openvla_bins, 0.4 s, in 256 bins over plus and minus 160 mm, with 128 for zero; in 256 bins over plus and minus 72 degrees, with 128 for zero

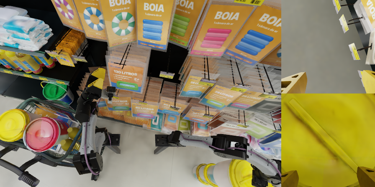R 680 492 796, 27 58 77, -41 79 -45, 65. L -157 -72 540, 61 -62 -50, -8 -68 73, 64. Camera 1838, 2 -49 -87

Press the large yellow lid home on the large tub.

done
